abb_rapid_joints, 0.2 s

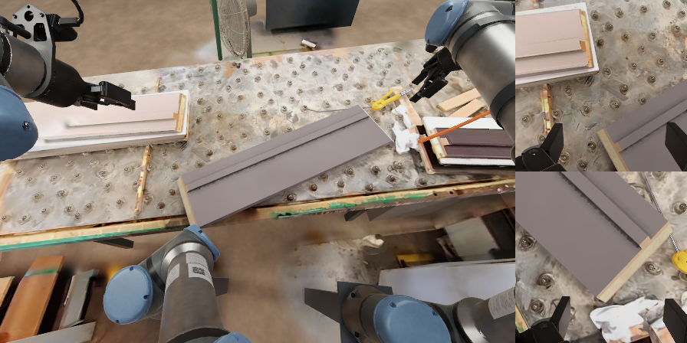R joints -94 -111 -77 -79 103 -78, 644 -430 260, 6 22 -97, 95 -30 -1, 80. L joints -45 -54 -111 -85 69 39, 376 366 419, 47 -3 -88, 2 -100 4, 87. Camera 58 -4 766, 45 8 -89, 10 -99 -4
T_ROB_R: MoveAbsJ [-94.5,-110.9,-77.2,-79.4,102.8,-77.5], vmax, fine, tool0;
T_ROB_R: g_MoveTo 79.5;
T_ROB_L: MoveAbsJ [-44.7,-54.4,-111.0,-85.1,69.4,39.3], vmax, fine, tool0;
T_ROB_L: g_MoveTo 87.5;

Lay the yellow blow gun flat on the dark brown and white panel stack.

T_ROB_R: MoveAbsJ [-93.9,-122.6,-64.6,-83.7,99.0,-94.5], vmax, fine, tool0;
T_ROB_R: g_MoveTo 71.5;
